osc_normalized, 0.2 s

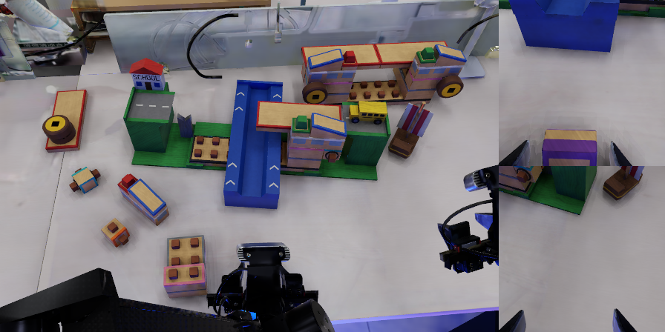R 259 -311 178, 68 19 -71, 26 -96 0, 53. L 259 -31 20, 87 2 -49, 2 -100 -1, 53. Camera -2 0 710, 56 -2 -83, -2 -100 1

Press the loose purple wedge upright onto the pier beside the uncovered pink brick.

[0.000, 0.000, 0.000, 0.000, 0.000, 0.000, -0.24, 0.001, 0.000, -0.002, 0.000, 0.000, 0.000, -0.24]
